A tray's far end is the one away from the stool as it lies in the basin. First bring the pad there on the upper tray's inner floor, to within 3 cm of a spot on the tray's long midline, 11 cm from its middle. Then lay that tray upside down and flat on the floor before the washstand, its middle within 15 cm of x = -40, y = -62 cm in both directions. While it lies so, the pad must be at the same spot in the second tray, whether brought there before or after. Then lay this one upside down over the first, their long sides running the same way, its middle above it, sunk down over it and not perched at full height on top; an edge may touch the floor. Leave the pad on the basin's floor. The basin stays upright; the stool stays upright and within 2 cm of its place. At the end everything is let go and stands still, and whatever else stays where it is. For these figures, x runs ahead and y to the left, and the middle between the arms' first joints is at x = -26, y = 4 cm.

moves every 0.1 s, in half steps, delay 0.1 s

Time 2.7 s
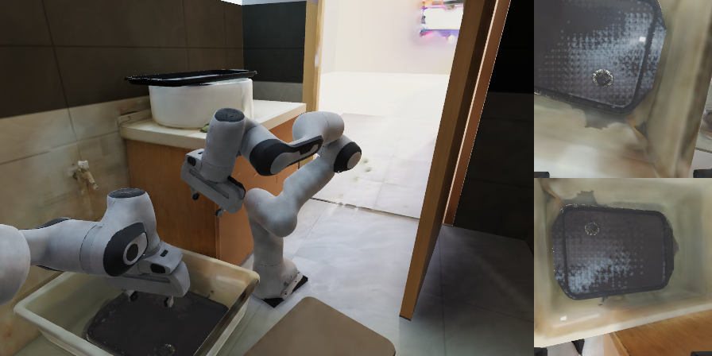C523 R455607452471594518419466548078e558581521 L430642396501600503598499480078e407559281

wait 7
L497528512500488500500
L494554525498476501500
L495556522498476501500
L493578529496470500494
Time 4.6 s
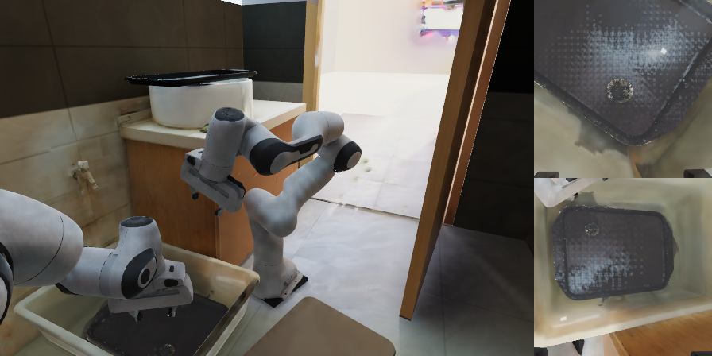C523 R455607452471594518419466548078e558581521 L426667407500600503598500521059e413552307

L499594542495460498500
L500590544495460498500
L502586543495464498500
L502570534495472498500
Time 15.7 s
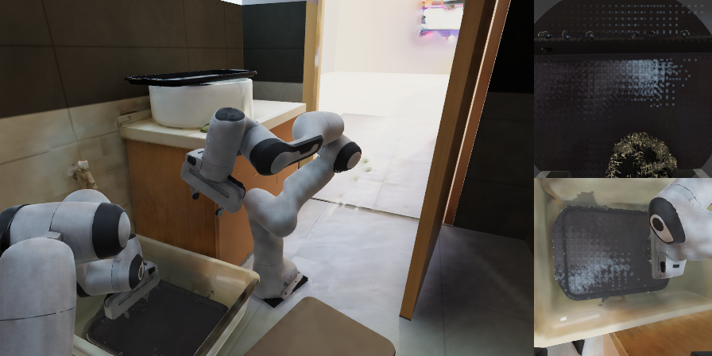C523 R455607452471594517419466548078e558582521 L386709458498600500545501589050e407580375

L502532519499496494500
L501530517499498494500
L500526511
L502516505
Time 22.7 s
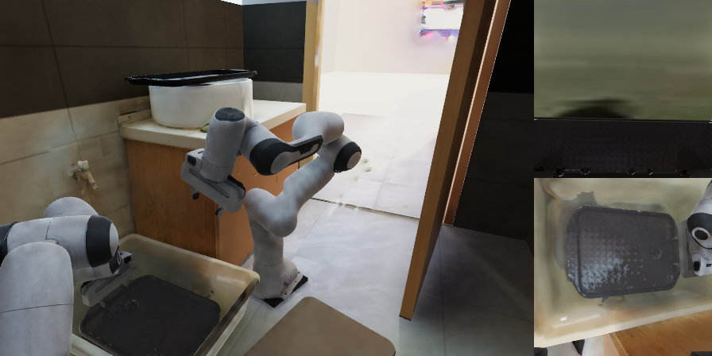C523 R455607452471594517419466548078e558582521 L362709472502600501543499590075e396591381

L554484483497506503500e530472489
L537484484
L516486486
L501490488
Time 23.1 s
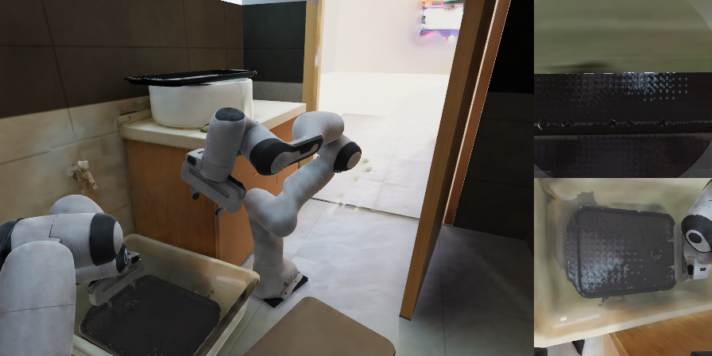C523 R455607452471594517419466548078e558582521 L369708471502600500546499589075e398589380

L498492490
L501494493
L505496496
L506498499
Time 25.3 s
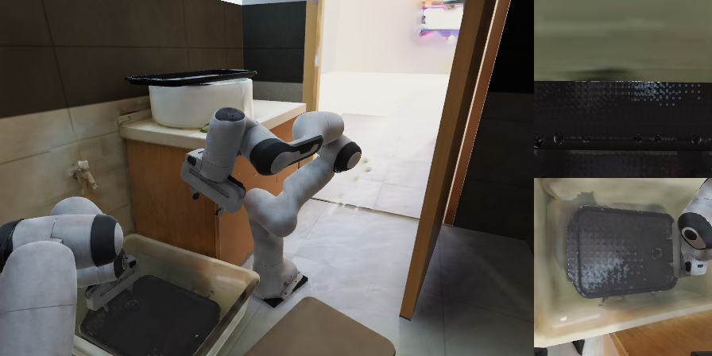C523 R455607452471594517419466548078e558582521 L365711470499600500544500590075e398590381

L476520526
L478520525
L477520523497506497500
L476520524497506497500
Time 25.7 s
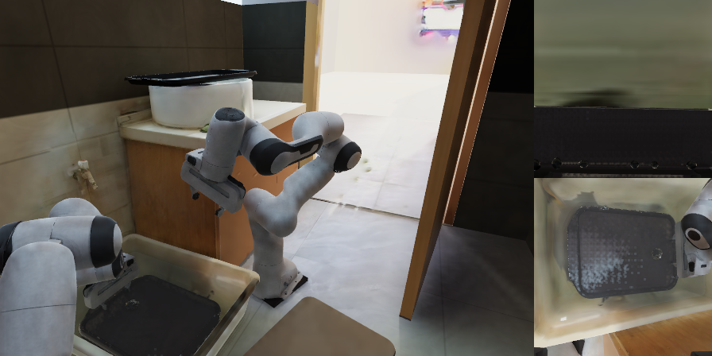C523 R455607452471594517419466548078e558582521 L363711472499600500544500590075e397591382

L477522521498506496500
L478522521
L481524517
L485524515
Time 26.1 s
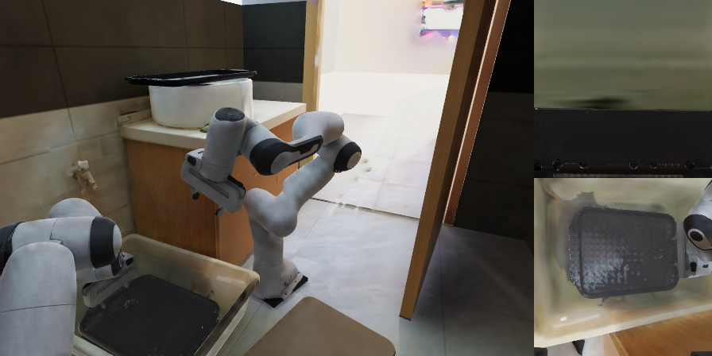C523 R455607452471594517419466548078e558582521 L362711472499600500544500590075e397592382

L485524515
L487524515
L487524515
L489524514
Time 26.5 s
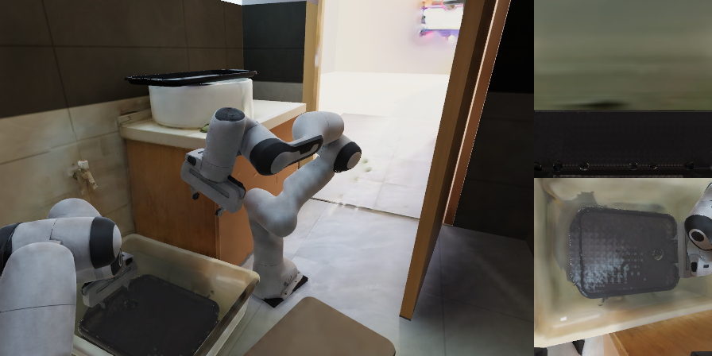C523 R455607452471594517419466548078e558582521 L361711473499600500545501589075e396592382

L490524513
L494524511
L495524509
L497524508
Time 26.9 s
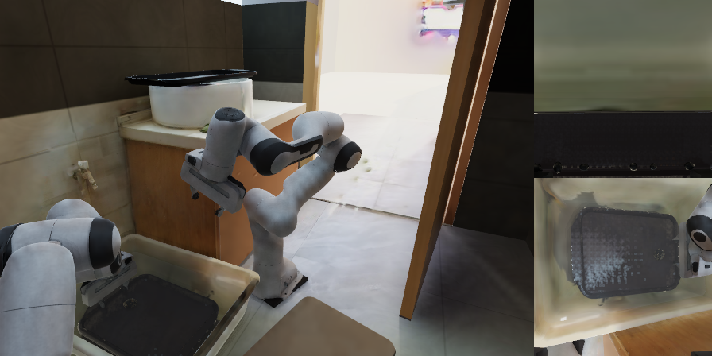C523 R455607452471594517419466548078e558582521 L360711473499600500546501589075e396593382

L497524508
L497524508
L497524508
L497524508
L497524508
L497524508
L497524508
L512504503
L527484497
L555480486
L582474477
L582470472
L586478468
L581488466
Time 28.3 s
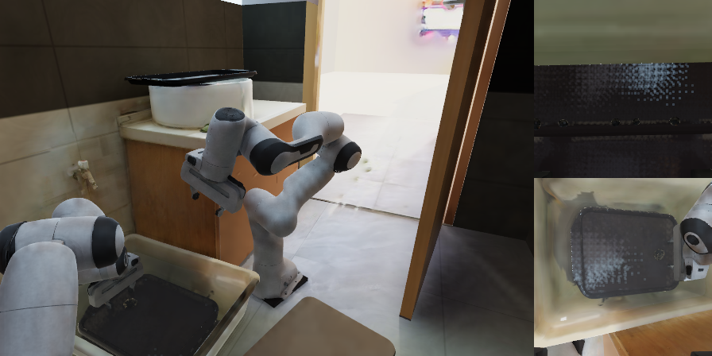C523 R455607452471594517419466548078e558582521 L369711472500600498547501588075e399592382

L562502468
L547512473
L530504480503496501495
L519494489504496500495
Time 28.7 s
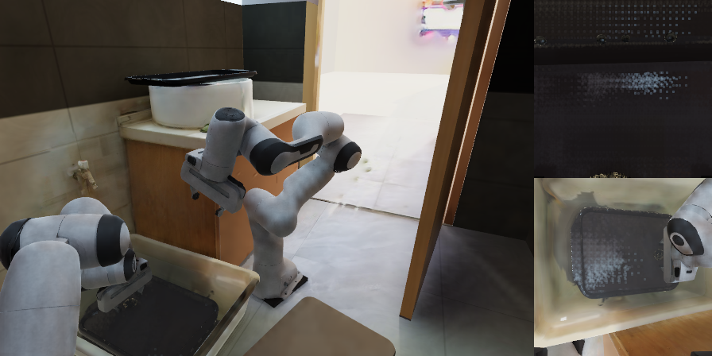C523 R455607452471594517419466548078e558582521 L375714469500600499547501588072e401590382

L518492487502496499491
L517492488502496499491
L517492488502496499491
L517492488502496499491
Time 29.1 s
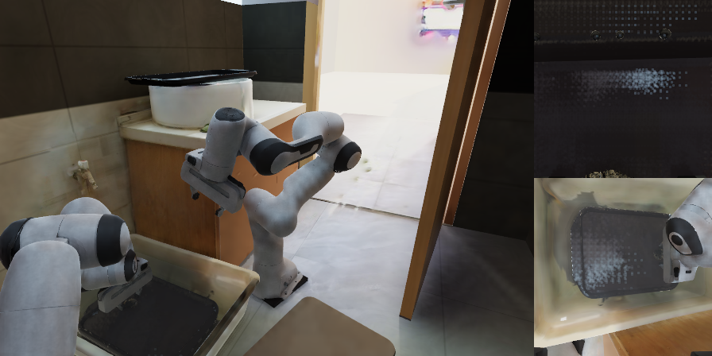C523 R455607452471594517419466548078e558582521 L376714469500600499547501588052e402590382

L515492489502496499495
L514492492502498499491
L509492491500498500491
L506492499500500500491
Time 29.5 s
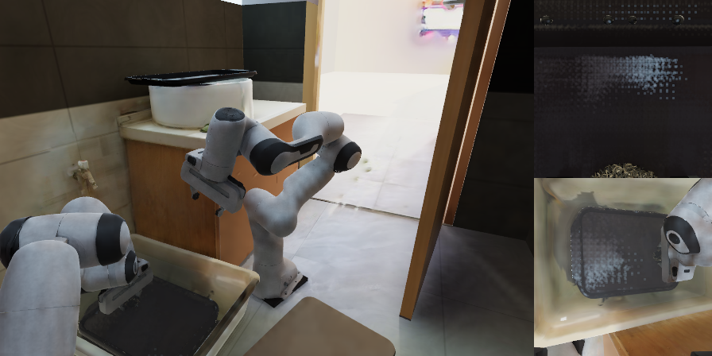C523 R455607452471594517419466548078e558582521 L377714468500600499546501589031e402589381

L503492501500500500491
L500492504502500499495
L497492503502498499491
L495492504502498499495
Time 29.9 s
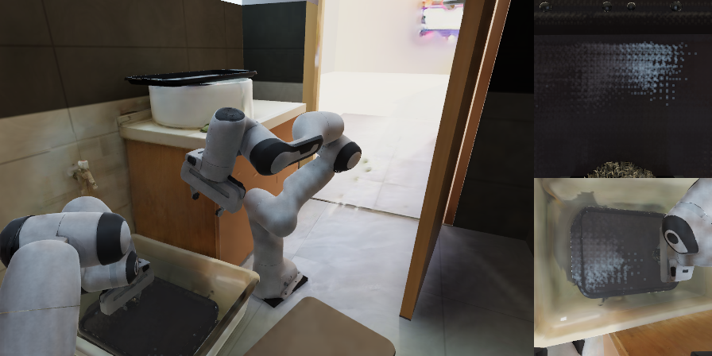C523 R455607452471594517419466548078e558582521 L378714467500600499546501589031e403588381

L497494503500500500495
L504468498500500500495
L512440492500500500506
L539442478
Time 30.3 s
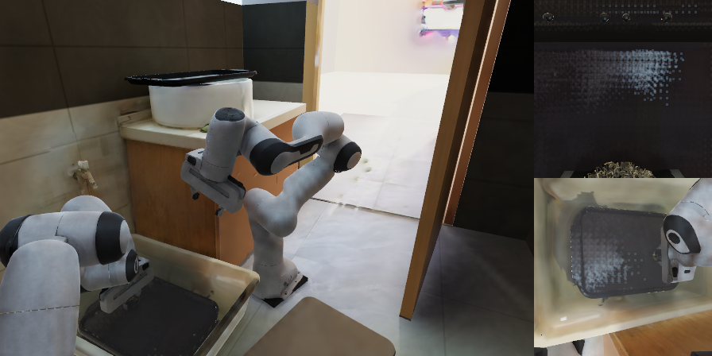C523 R455607452471594517419466548078e558582521 L378711468500600501546500589031e403586379

L564450461
L578470450
L587486444
L587496444
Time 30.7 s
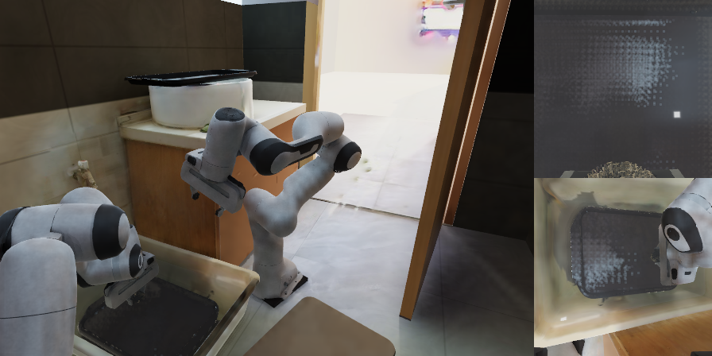C523 R455607452471594517419466548078e558582521 L388705463501600500545500589031e407580375

L580498449499498503500
L579498452
L579496452
L576494455
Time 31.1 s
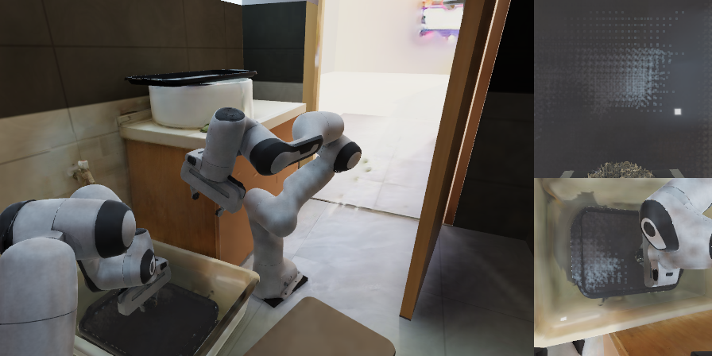C523 R455607452471594517419466548078e558582521 L401705456501600499544500590031e412576371

L578492454
L579492456
L577492457
L579494456
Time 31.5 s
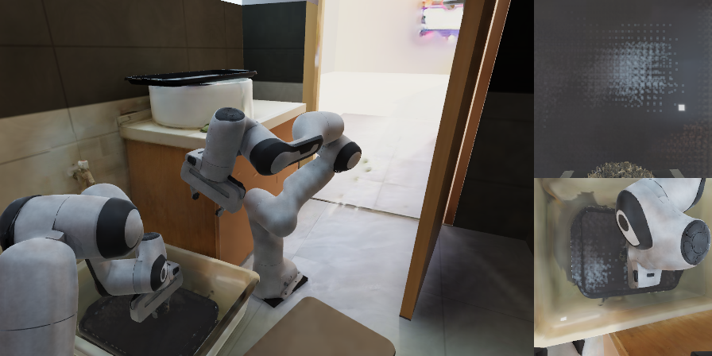C523 R455607452471594517419466548078e558582521 L415705449501600499544501590031e418572367

L581494455
L580494458
L582492459
L582492459503500501500
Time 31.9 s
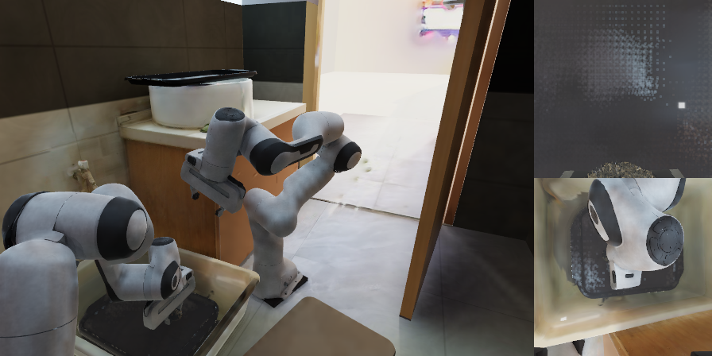C523 R455607452471594517419466548078e558582521 L426704443501600499543501590031e421570364

L579492461
L581492460
L582492459
L581492462
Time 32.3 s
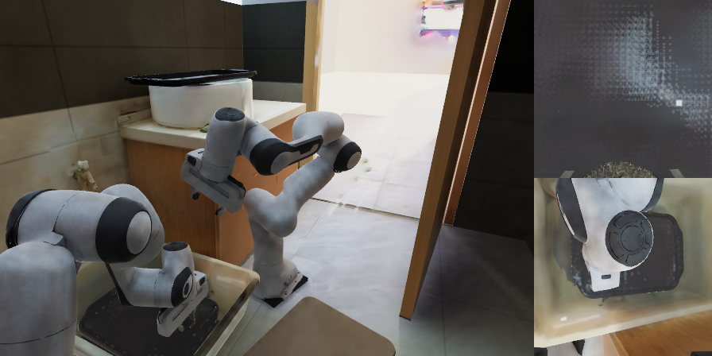C523 R455607452471594517419466548078e558582521 L438704436502600499542500591031e426568360

L583496461
L581500462
L577504466
L554502478
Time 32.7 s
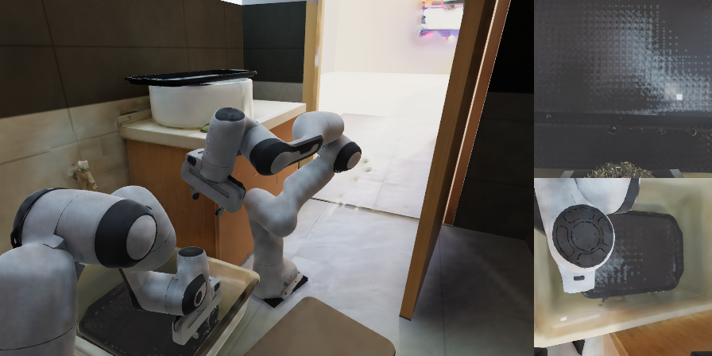C523 R455607452471594517419466548078e558582521 L451704429501600499542501591031e429567358

L535516489
L517528499
L510536502
L509544505
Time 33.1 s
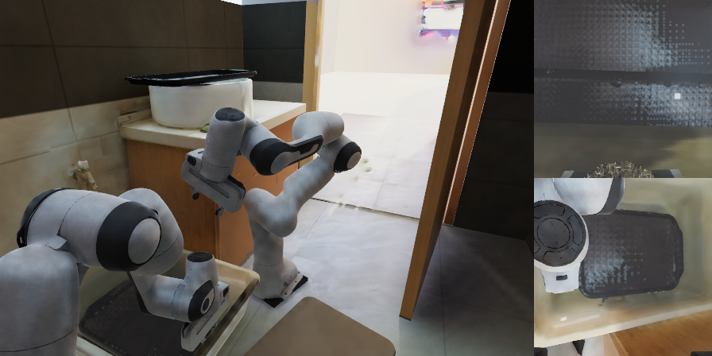C523 R455607452471594517419466548078e558582521 L455706426501600499542500591031e432567358

L512548508
L514544511
L513542514
L511540515
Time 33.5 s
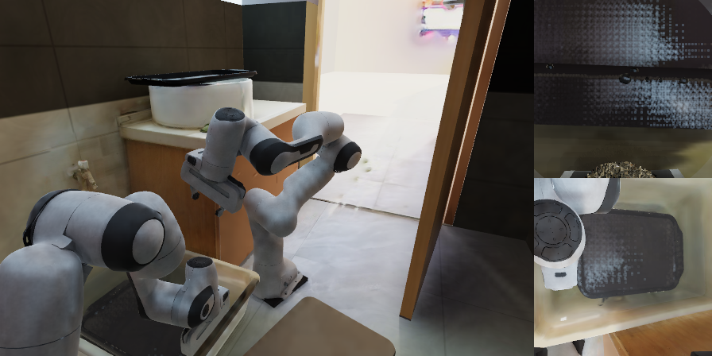C523 R455607452471594517419466548078e558582521 L455709425501600499542500591031e432568359

L512538517
L513540518
L513538518
L513532520501502502540
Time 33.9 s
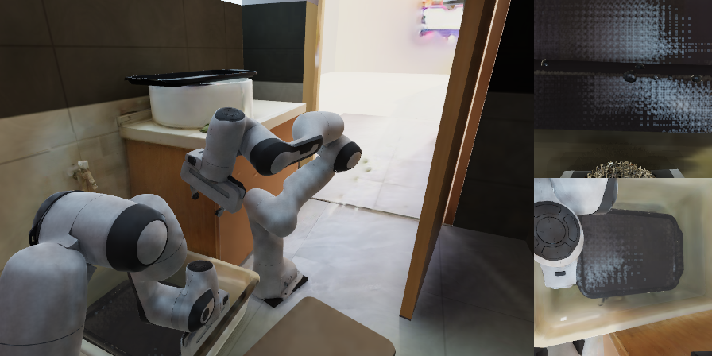C523 R455607452471594517419466548078e558582521 L455711425501600499542500591031e433569360

L512528521501502502540
L512524523501502502533
L514522522501502502511
L514522522
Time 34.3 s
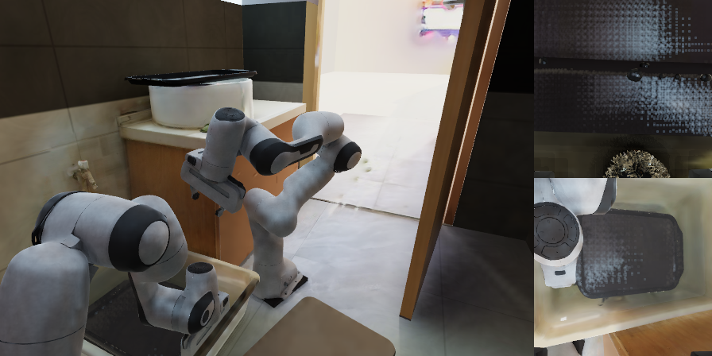C523 R455607452471594517419466548078e558582521 L455712425501600499542500591073e433570362

L512522521
L509520516
L504514509
L502504504
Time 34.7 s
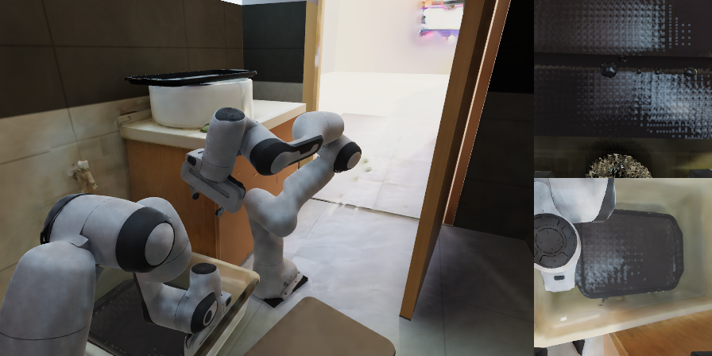C523 R455607452471594517419466548078e558582521 L456715427500600500543500590073e434572364

hold
L499490498
L498490496
L498490496
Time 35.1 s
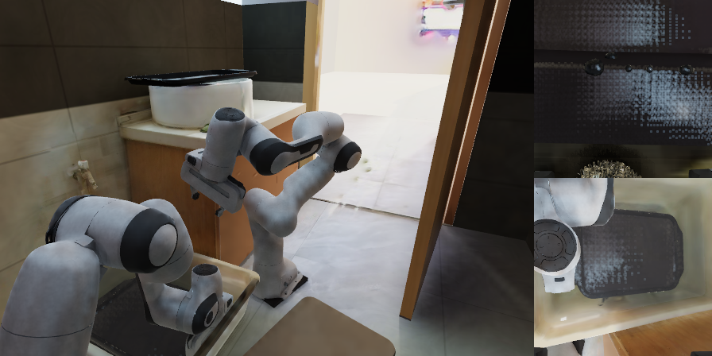C523 R455607452471594517419466548078e558582521 L456716428500600500543500590073e435573365

L498490495
L498490495
L498490495
L498490495
L498492495
L497494493
L497496493
L497498493
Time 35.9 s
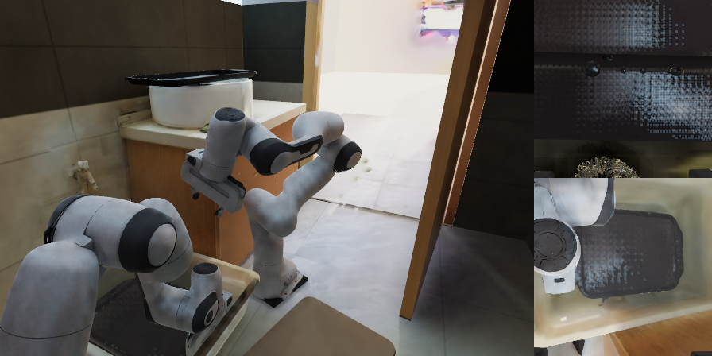C523 R455607452471594517419466548078e558582521 L456715428500600500543500590073e435573364

L498500495
hold
hold
hold
